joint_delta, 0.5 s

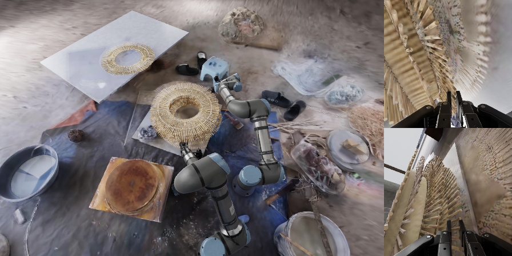R joints -138 -155 -46 -85 156 -42, 632 -757 69, 60 69 -40, 8 -55 -83, 16. L joints -119 -132 -123 50 87 113, 515 -223 76, 77 -47 -43, -15 52 -84, 11. Camera 73 271 1284, 31 -46 -83, -83 -55 -1

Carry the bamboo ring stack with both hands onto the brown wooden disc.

R507531497454507472484 L494556471481521499489
